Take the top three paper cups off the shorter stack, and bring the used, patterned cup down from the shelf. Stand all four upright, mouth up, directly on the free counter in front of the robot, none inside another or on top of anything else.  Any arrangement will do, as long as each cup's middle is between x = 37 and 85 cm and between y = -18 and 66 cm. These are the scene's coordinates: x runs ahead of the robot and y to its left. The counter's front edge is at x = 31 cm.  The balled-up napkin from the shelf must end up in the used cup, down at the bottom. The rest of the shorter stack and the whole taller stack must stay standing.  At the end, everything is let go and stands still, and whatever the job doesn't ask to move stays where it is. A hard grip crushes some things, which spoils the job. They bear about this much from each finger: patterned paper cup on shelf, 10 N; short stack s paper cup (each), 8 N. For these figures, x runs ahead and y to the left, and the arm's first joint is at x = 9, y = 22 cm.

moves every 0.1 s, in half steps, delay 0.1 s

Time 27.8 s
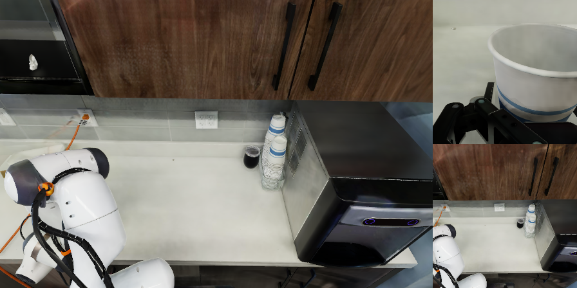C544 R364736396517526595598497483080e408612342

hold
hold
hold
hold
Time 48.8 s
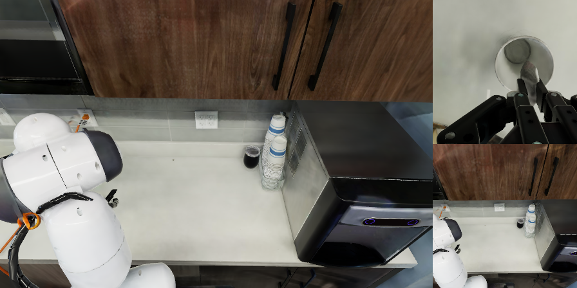C544 R361708390499600498510498401016e432580317

R507494498
R505492497
R502492499
R502494499
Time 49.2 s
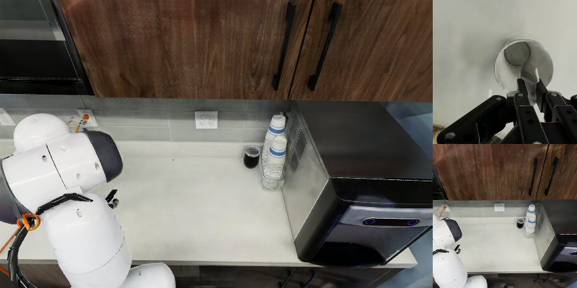C544 R362708390499600499509499400016e432580317

hold
hold
hold
hold
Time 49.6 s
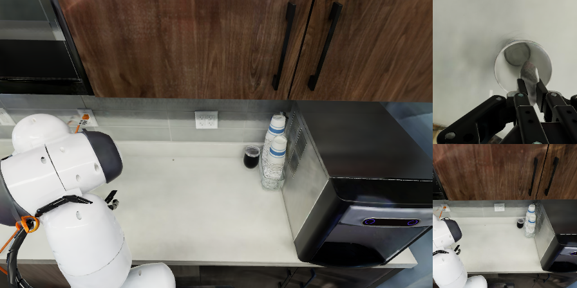C544 R362707390499600500509500400016e432580316

hold
R496516501
R492530500
R492548500
R489564503
R490572506
R492574508
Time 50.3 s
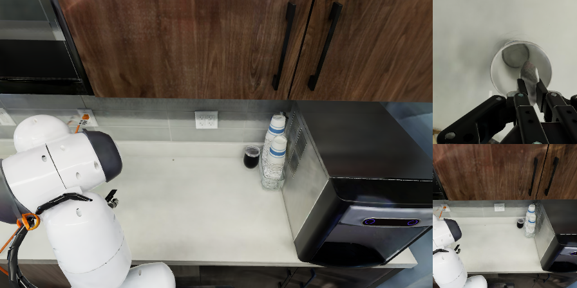C544 R362712389500600500509500400016e431581318

R491572510
R491564510
R492550508
R492544508
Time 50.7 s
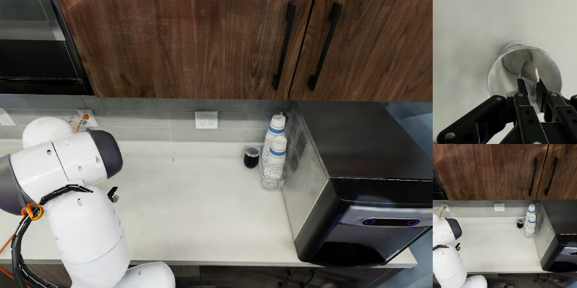C544 R362720389500600499509499400016e429583322

R492538508
R491534510
R492534508
R492530508
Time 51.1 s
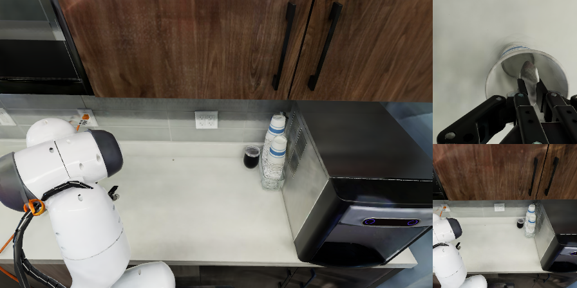C544 R362724389500600499509499400016e428585325

R492530508
R491532510
R491528510
R491524510
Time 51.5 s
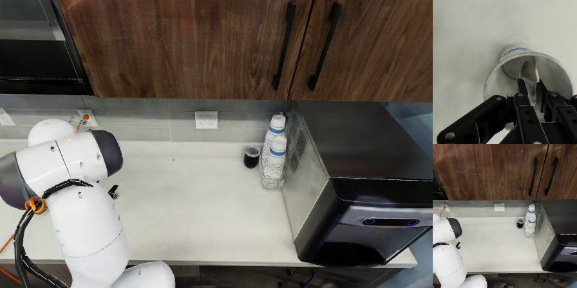C544 R362727389500600499509499400016e427586326

R491518510
R491514510
R491510510
R492508508
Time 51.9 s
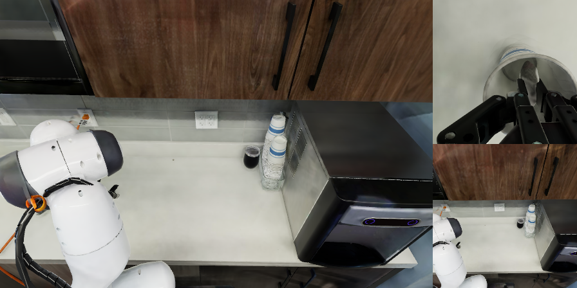C544 R362729389500600499509499400016e427587328

R494504507
R497502503
hold
hold
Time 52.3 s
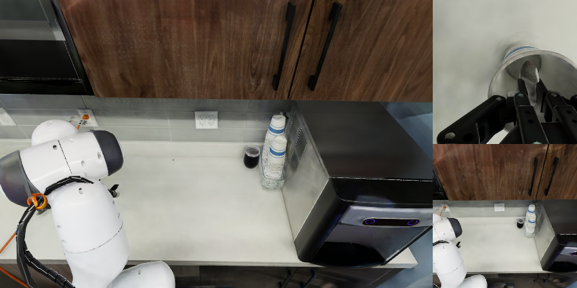C544 R361730390499600499509500400016e426588329

hold
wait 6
R502498499500500498514
R502498499500500498508
R502498499500500500508
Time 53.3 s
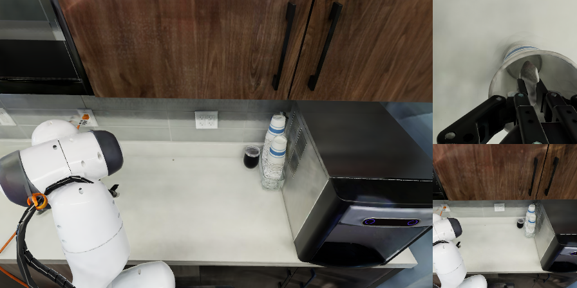C544 R361730390500600500509500400020e426588329

R505502495
R505502495
R503502497
R503502497
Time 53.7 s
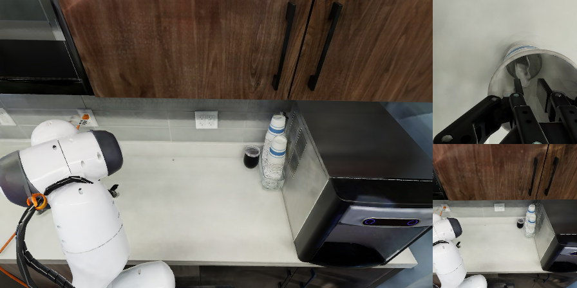C544 R361730390500600500509500400024e426588328

R503502497
R503502497
hold
R503490497
R503478497
R503444497
R502412499
R500378498
R499356498
R499368498
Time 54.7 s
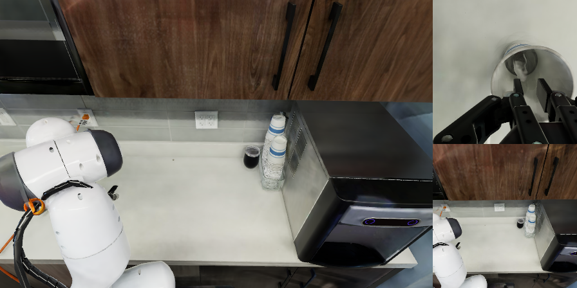C544 R361721390501600500508500400024e428585324

R499388498
R499426498
R499458498
R496478499
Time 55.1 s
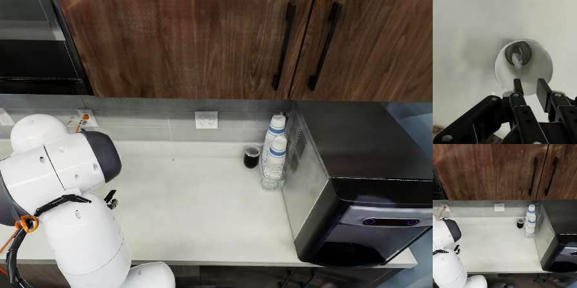C544 R362707390501600501508501400024e432580316

R494486499
R494488499
R494488499
R494488500
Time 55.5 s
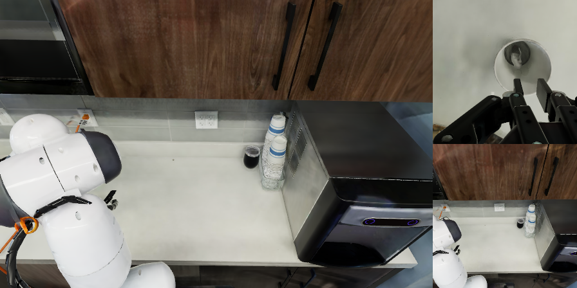C544 R362706390501600500508500400024e432579315

R495488503
R497490503
R498492501
R500496500
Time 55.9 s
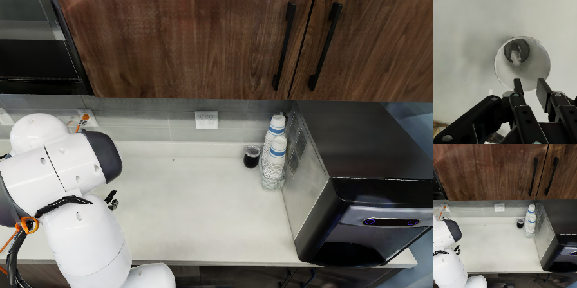C544 R361705390500600500509500400024e432579315

hold
hold
hold
hold
R514498503503504497540
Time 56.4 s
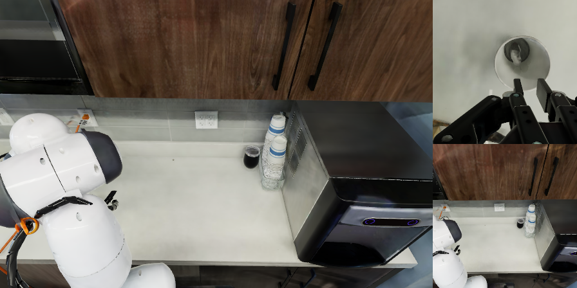C544 R361704390500600500510500400024e432579315

R527496507505508495540
R557490512513516491540
R582484516520524486537
R589484516522526485528
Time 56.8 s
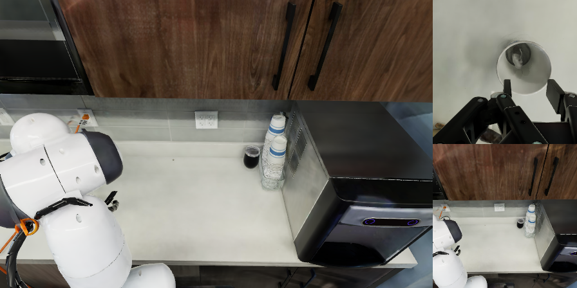C544 R364704391501600501506501400050e433579314

R596482513524528485518
R598480514526530486509
R597482516526530488500
R597480516528530488500
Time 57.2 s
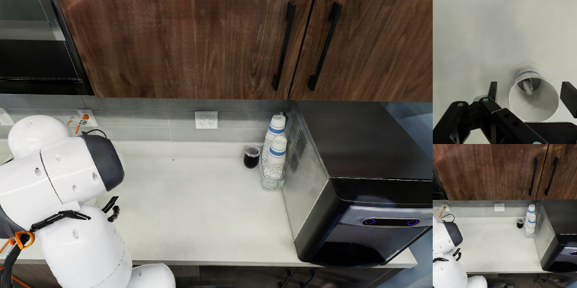C544 R378701394510599509494509401074e436576308

R597480518528530488500
R593482517528530488500
R593482517528530488500
R595482517528530488500
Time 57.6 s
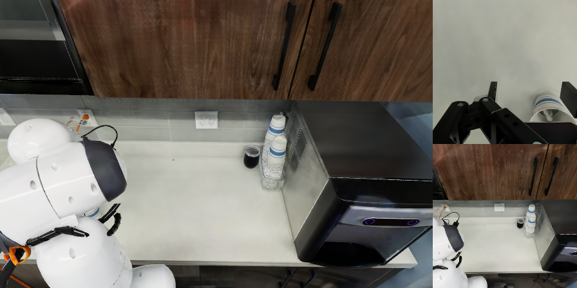C544 R392698397519597517481521404074e439574302

R593482517528528488500
R593480515528528488500
R595480515528528488500
R591480514526528488500
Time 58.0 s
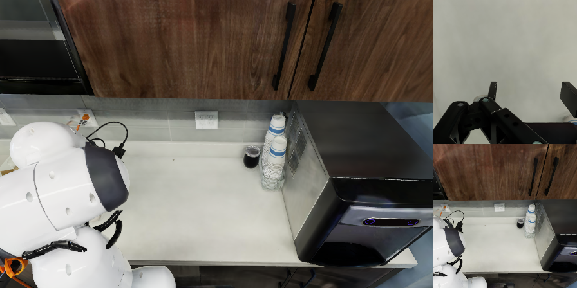C544 R406695400529593524470533410074e442573298

R594480513528528488500
R593478515528528488500
R587480513528526488500
R589480514529526491500
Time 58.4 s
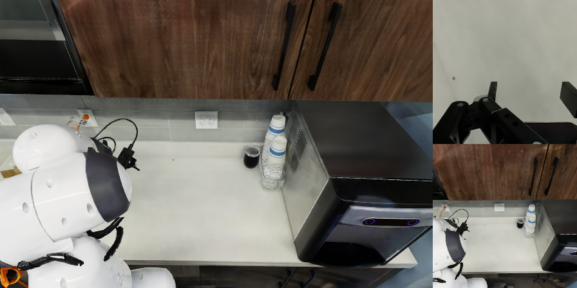C544 R420692403539587530461545420074e444572295

R591482516529526491500
R583484514529524491500
R585484515531524493500
R585484515532524494500
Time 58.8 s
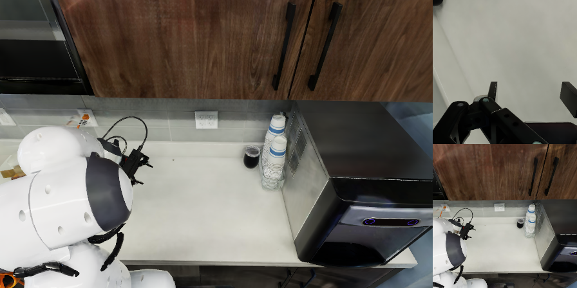C544 R434690406548581534454556431074e445572293

R577486513530520495500
R579486515532520496500
R581486516534520496500
R568488515532518498500
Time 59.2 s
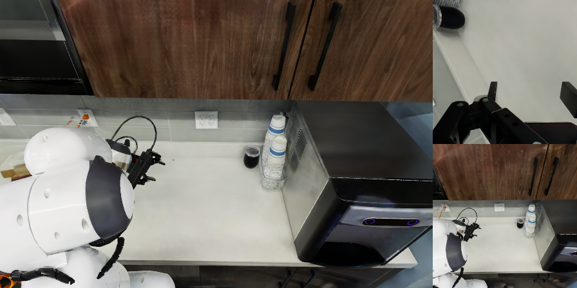C544 R447687409555574539449567445074e446572292

R572490516533518498500
R574490518535518500500
R564494516531514501500
R568494517533514502500
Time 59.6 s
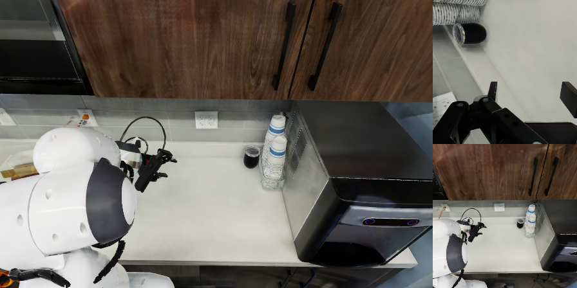C544 R459684411562566543446575462074e446572292

R569496519536514503500
R556500516532510504500
R560504517536510505500
R563506520539510508500
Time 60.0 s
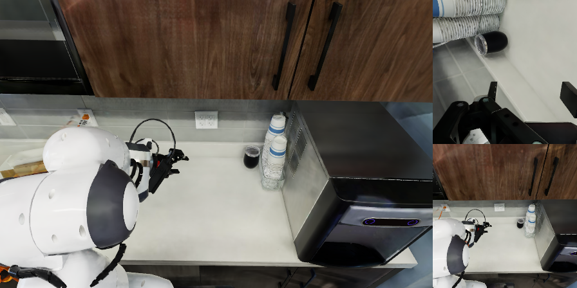C544 R471682414567557548445581479074e447572292

R549510518533508508500
R555514520535508509500
R560514525539508510500
R546518522531504508500
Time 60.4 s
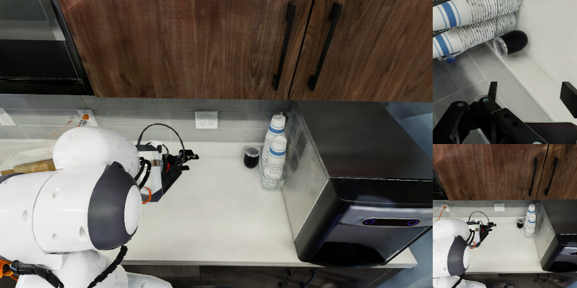C544 R482679416570548553444583498074e449572293

R554520524535504509500
R561518529541506508500
R545518526533504506500
R553520528535504507500
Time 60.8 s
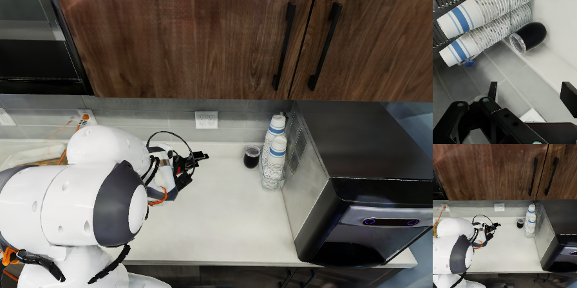C544 R492678418571539558443581515074e450572296

R560516533541504508500
R544516531533502508500
R553520534535502509500
R561518538539504508500
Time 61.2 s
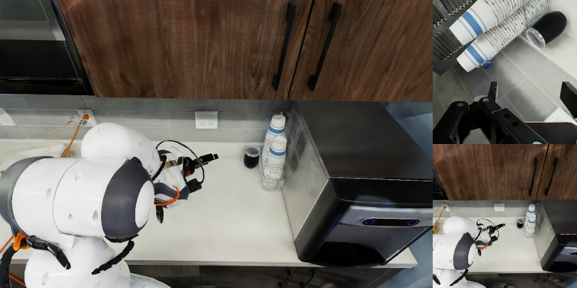C544 R501678420574529561443576532074e452573300

R545520534532502506500
R555524536535502507500
R562522540541502508500
R547524534531500508500
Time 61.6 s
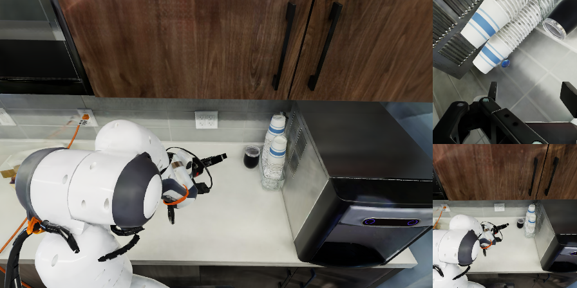C544 R511676423576518562445568548074e454574306

R557526537533500508500
R562524540539502508500
R547524534532500506500
R554528538535500507500
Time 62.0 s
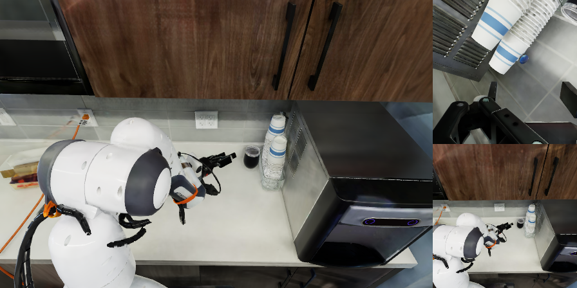C544 R521675425579507561446557562074e457577313

R564526541540500506500
R549526537532498506500
R558528539535500507500
R564526543540500506500
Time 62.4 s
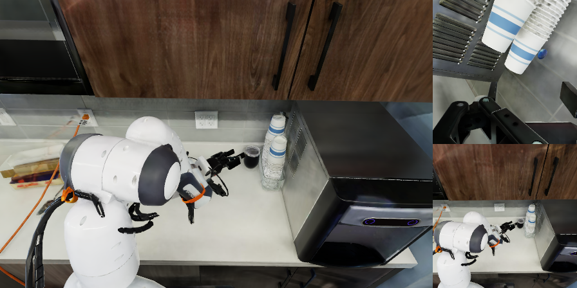C544 R530674428581497558449544574074e460580320

R548526539532498506500
R556530541533498506500
R560530542538498505500
R551528537532496504500
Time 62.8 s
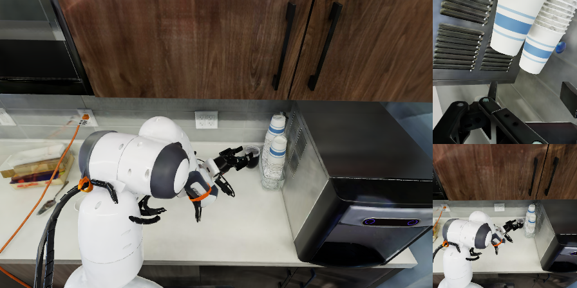C544 R539673430584488553452529583074e463585327

R548530539530496503500
R542530537526496504500
R536528536526496504500
R533528533522496503500e536542538
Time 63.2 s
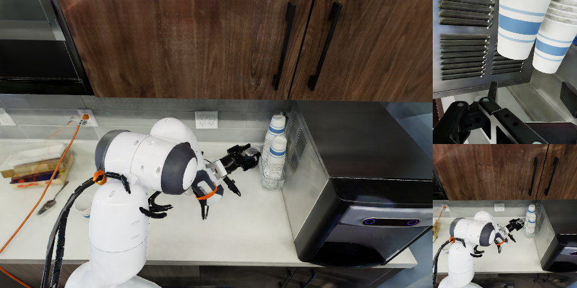C544 R548673433585480548454516588074e466590333

R526528529518496502500e537538532
R520530528516494504500
R516530527514494503500
R512530528514492503500
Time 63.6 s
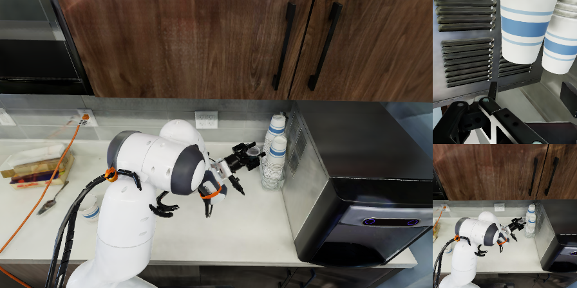C544 R553673434587476544456507590074e470593336

R507528529512492503500
R508530527512492503500e535530517
R502530525507492504500e532526512
R499532522505492503500
